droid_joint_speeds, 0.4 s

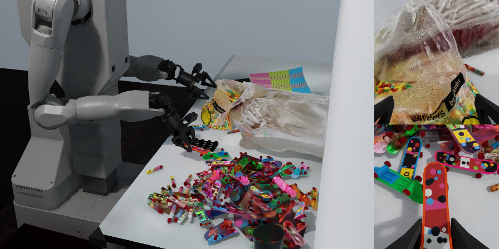R joints 15 -2 19 110 -28 -37 -50, 483 -136 57, 69 -26 -67, -35 -94 1, 32. L joints -31 14 -2 -125 -6 26 -2, 448 243 146, 93 -1 -36, -13 -95 -29, 89. Camera 975 -1714 903, -28 87 -41, 95 31 0

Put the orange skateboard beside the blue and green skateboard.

[0.03, -0.24, 0.18, 0.14, 0.09, -0.22, 0.47, 0.78, 0.04, 0.07, 0.01, -0.02, 0.05, 0.08, 0.14, 0.06]
